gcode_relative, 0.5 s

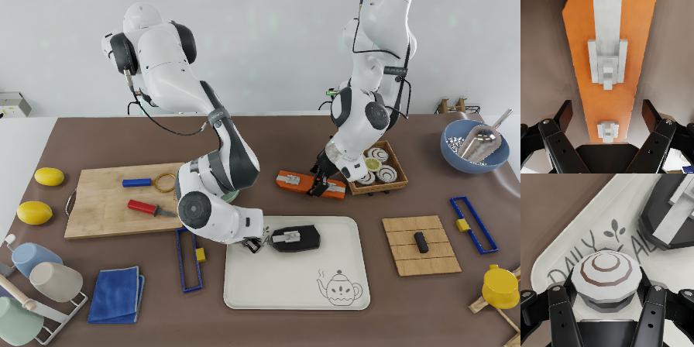R 638 -52 22, -27 30 -91, 76 65 -1, 60. L 459 143 18, -8 -33 -94, 97 -26 0, 86. Camera 1044 -44 891, -58 3 -81, 3 100 1

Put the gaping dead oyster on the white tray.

T1 G91 G1 X0.8 Y0.8 Z-0.4 A0.0 B0.0 C0.0 S77.8
T2 G91 G1 X0.0 Y0.0 Z0.0 A0.0 B0.0 C0.0 S45.3
